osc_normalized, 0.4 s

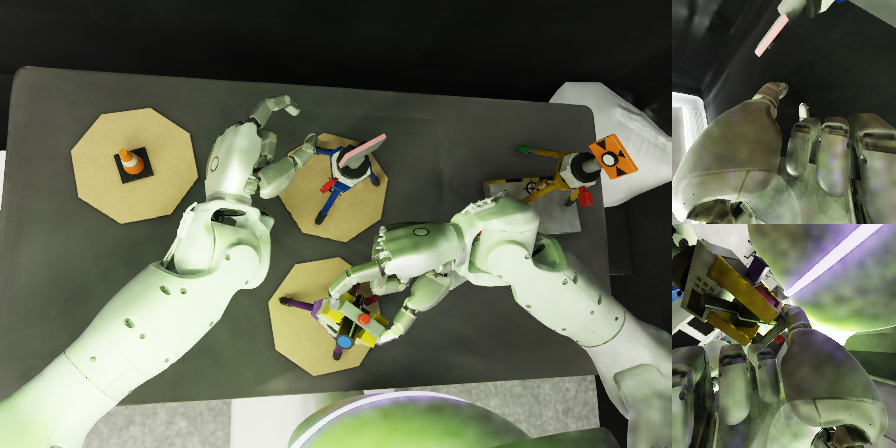R 282 22 277, -67 61 -41, -68 -73 3, 60, tips -58 -55 202, -57 -128 201, -29 -73 101, -9 -77 96, 11 -85 87. L 557 68 249, 45 -84 -32, 88 48 -1, 35, tips -47 74 196, -46 117 196, -23 80 98, -2 81 92, 15 86 84. Camera 324 163 857, 14 -20 -97, -11 -98 19

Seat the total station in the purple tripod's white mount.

[0.002, 0.002, -0.031, 0.000, 0.000, 0.000, -0.03, 0.000, 0.000, 0.000, 0.000, 0.000, 0.000, 0.000, 0.000, 0.000, 0.000, 0.000, 0.000, 0.000, 0.000, 0.000, 0.000, 0.000, 0.000, 0.000, 0.000, 0.000, 0.21, 0.000, 0.000, 0.000, 0.000, 0.000, 0.000, 0.000, 0.000, 0.000, 0.000, 0.000, 0.000, 0.000, 0.000, 0.000]
